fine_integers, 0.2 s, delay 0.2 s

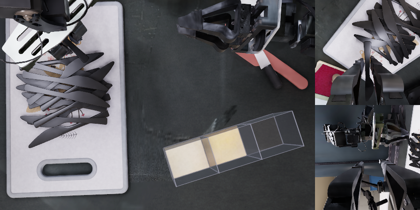R 30 -50 221, 12 99 0, 0 0 -100, 27. L 31 134 97, 0 3 -100, -73 68 2, 10. Camera -116 -2 709, 7 -2 -100, 0 -100 2
2985,-5008,22105,-15703,940,-931,2665,3083,13383,9737,-12420,28729,390,999

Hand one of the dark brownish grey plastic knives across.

2970,-4987,22092,-15706,944,-927,2580,1621,11941,13139,-7316,30528,-52,328
